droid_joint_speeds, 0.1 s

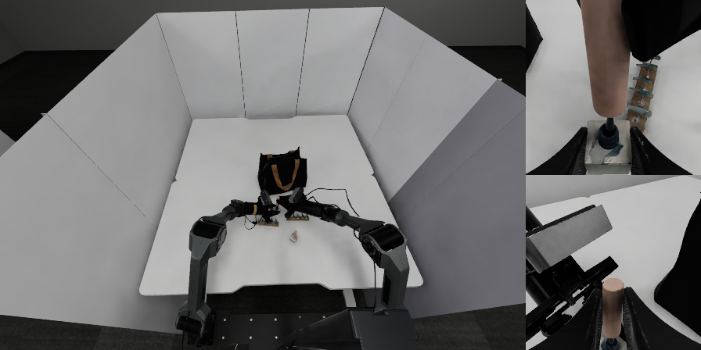R joints 23 118 -69 -61 -39 40, 445 6 166, 49 81 -33, 85 -52 -1, 13. L joints -15 131 -82 94 -45 -55, 449 20 72, 25 -81 -53, -96 -29 0, 27. Camera -56 78 963, 63 0 -78, -1 -100 -2

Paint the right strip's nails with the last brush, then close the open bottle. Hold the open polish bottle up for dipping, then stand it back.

[0.00, 0.11, 0.04, 0.15, -0.06, -0.20, 1.00, 0.00, 0.00, 0.00, 0.00, 0.00, 0.00, 1.00]
